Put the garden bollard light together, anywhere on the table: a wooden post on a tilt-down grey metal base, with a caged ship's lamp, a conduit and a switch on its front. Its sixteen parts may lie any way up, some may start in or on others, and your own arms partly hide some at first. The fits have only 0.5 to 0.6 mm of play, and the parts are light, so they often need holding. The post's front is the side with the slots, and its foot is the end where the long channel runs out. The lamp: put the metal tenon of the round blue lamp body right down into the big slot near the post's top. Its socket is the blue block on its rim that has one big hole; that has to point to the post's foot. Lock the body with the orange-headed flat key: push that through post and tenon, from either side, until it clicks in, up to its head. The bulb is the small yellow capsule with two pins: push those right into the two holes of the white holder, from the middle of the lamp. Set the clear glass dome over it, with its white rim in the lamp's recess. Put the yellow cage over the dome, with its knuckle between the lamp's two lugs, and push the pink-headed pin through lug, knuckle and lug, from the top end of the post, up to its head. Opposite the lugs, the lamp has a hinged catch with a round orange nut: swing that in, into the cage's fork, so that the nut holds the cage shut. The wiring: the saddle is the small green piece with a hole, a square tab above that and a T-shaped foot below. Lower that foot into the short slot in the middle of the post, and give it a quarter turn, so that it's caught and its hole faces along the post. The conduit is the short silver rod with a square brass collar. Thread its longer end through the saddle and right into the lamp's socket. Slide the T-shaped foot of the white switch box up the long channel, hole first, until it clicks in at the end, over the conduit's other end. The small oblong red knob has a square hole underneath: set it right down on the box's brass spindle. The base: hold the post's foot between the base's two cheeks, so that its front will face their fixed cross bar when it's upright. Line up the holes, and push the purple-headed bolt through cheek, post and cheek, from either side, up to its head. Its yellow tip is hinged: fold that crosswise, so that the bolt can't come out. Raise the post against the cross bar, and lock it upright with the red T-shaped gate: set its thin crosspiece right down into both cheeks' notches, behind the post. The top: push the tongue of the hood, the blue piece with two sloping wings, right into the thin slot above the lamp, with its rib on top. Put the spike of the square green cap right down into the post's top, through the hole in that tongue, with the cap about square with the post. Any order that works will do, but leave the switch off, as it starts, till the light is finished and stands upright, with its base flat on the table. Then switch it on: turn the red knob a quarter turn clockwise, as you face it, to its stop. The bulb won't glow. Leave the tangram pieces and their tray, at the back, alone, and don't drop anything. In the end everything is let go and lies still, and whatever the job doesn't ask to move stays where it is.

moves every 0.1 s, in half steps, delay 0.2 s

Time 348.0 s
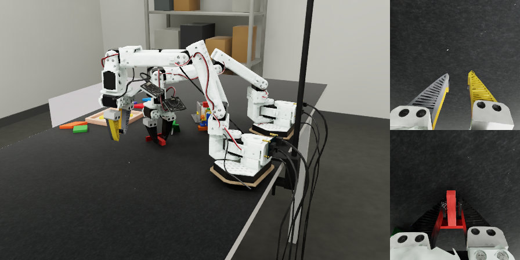C519 R477577454499600500417499445009 L460563425496600500464499407018

R496476615500544509492
R506476616500546509492 L495496530502510508521
R513476617501546511492 L492492558503520514521
R531482612500546504492 L500490590506532515515
R547484608499546498492 L506490607507538517500
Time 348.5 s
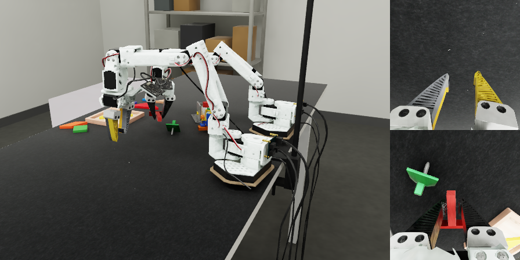C519 R475571484491600502402492483009 L460563429496600501458499409035

R557484601499546498492 L521492613509540518500
R564484597500546500492 L529494611511538517500
R572484591500546500492 L537494609515538517500
R579486587499548498492 L545494608517536516500
R587486576497548499492 L558498603518536513500
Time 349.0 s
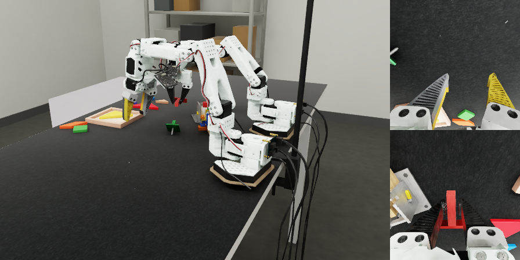C519 R489568509494600504403493523009 L468561456488599510430498429039

R594486568497548499492 L564502597517538511500
R599486561497548499492 L575504587518538509500
R604488552496548497492 L580506585520536508500
R606490540496548497492 L589510576519536506500
R603490530497546499492 L594510568520534503500
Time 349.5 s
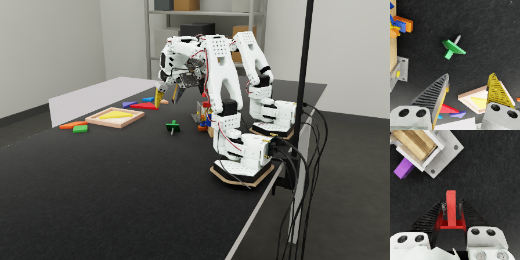C519 R509567524497600503418496557009 L484561477486596524412499453039

R584490519497538499492 L591518554517532502500
R567490512497530499492 L583526547516528501500
R537492506500516500492 L560528529511518499500
R515492503503506501492 L540526520511512499500
R505492502 L519514515509506500500
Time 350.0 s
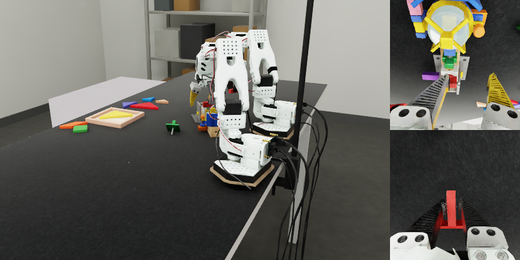C519 R530566530499600498440501580009 L507565490494592538402502481039

R505494502 L509506509
R505496502 L505502509506500499500
R505496502 L505502509506500499500
R504496500 L504500512506500499500
L504500512507502501500
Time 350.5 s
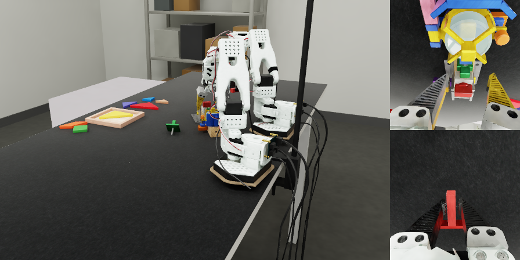C519 R530565530499600499441501580009 L509567491495592539401502483039

L503502505
L503498505
hold
hold
hold
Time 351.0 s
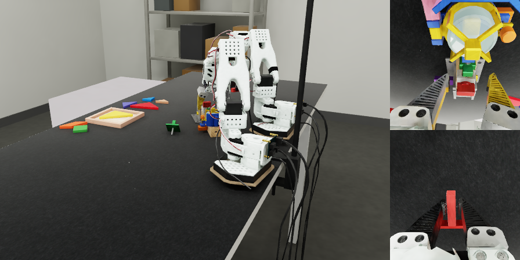C519 R531565530499600499441501581009 L510567492495591541401502484039

hold
L499510498502500499500
L499522494504498500500
L499528498
L499526507
L492524511
L484518508499500503500
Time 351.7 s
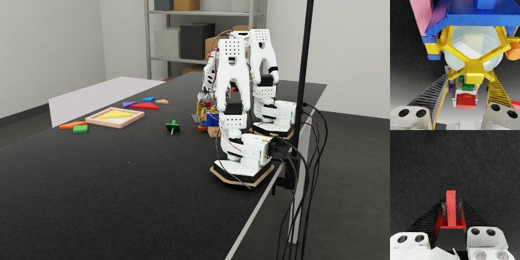C519 R531565530499600499441501581009 L510572492495590543401502484039

L485510506
L488506502
L488500502
L492498502
L494498501
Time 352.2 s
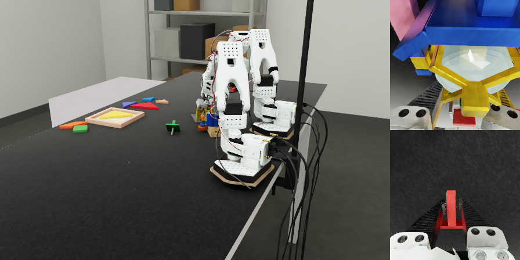C519 R531565530499600499441501581009 L509575493495590543402502482039

L496500500
L496500500
L496500500
L496500500
hold
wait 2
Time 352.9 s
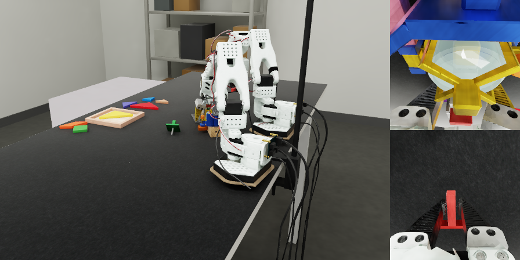C519 R531565530499600499441501581009 L508575493494590543402502483039

L500500500500500500461
L500500500500500500461
L500500500500500500474
L500500500500500500476
L500500500500500500476
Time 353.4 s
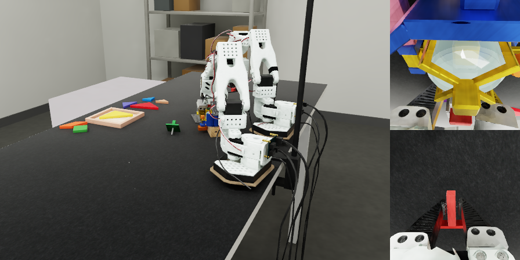C519 R531565530499600499441501581009 L508575493494590543402502483025

L500500500500500500476
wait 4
L499478503503500501490
L501456506505500502490
L499450507503528514490
L497442511503554528490
L499442516505560531490
L499444519508562532490
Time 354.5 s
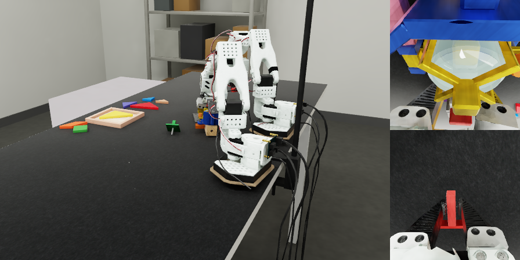C519 R531565530499600499441501581009 L508574493494591540400495498025

L501444520510564533490
L500446518512564532490
L502444517515562533490
L501446515516562535490
L503446514518562535490
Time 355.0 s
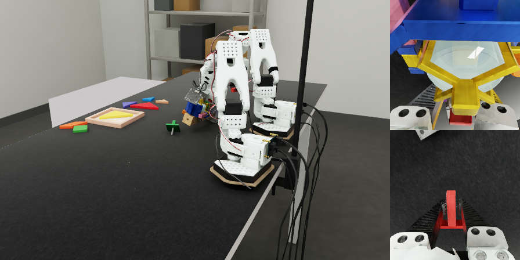C519 R531565530499600499441501581009 L508570495494591541427468561025

L502444517522562538490
L503446519525560539490
L503444519527558540490
L504444516527558543490
L506444515528558544490
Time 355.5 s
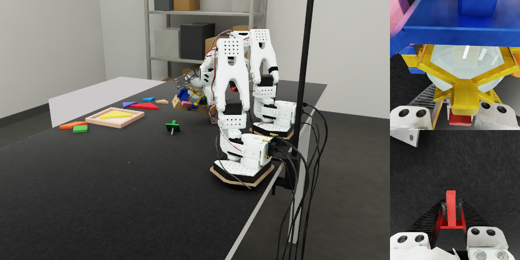C519 R531565530499600499441501581009 L510567495492588548488452587025

L505444513528556546490
L504444512527554547490
L502444512528552549490
L502444512531550551490
L500448509532548553490
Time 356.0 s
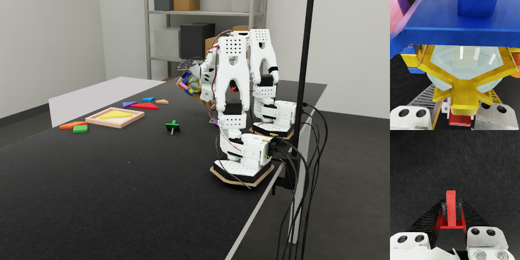C519 R531565530499600499441501581009 L512563495491579561554453570025

L500448509531546556490
L498450510531544556490
L497452511535540559490
L498456513539534554490
L498462513541526549490
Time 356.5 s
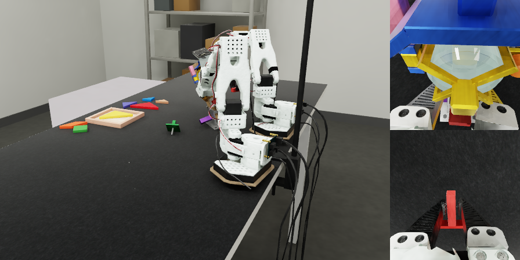C519 R531565530499600499441501581010 L512562495489565575595484528025

L498464513537514528490
L498468514532502510490
L498468514525500505490
L499468512517500502490
L498462514517500502490
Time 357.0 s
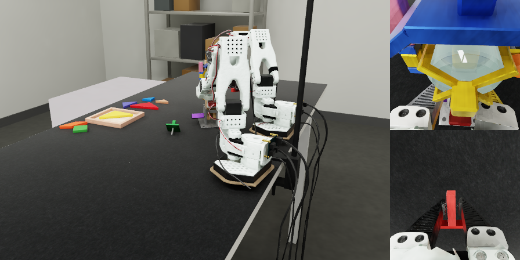C519 R531565530499600499441501581010 L512562495487549586599501514025

L498462514517500502490
L499462512517500502490
L499462512517500502490
L499466512517500502490
L498470510514500502490
L499476507510500502490
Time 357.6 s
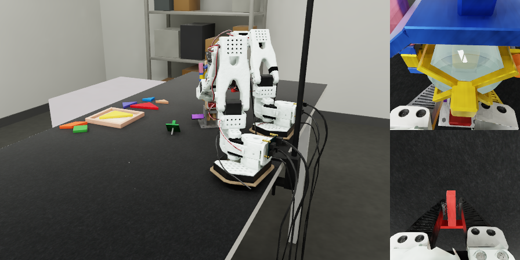C519 R531565530499600499441501581010 L512562495487548587599501514025

L500486504507500501490
L500490504
L500492504
L498496501
hold
